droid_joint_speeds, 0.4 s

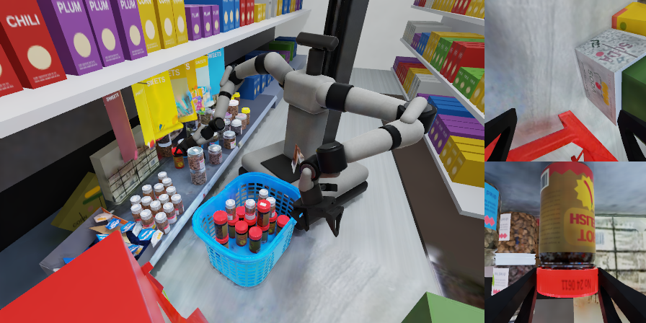R joints -39 67 -71 -107 -85 28 -65, 468 -377 100, 54 -60 -58, 74 67 0, 51. L joints -18 92 -10 -120 -27 -60 -92, 341 422 210, -5 47 -88, -22 86 47, 89. Camera 781 687 761, -45 -69 -56, -84 55 0

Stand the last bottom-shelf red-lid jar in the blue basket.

[-0.01, 0.03, -0.02, -0.05, -0.01, 0.05, -0.05, 0.88, 0.00, 0.00, 0.00, 0.00, 0.00, 0.00, 0.00, 0.01]
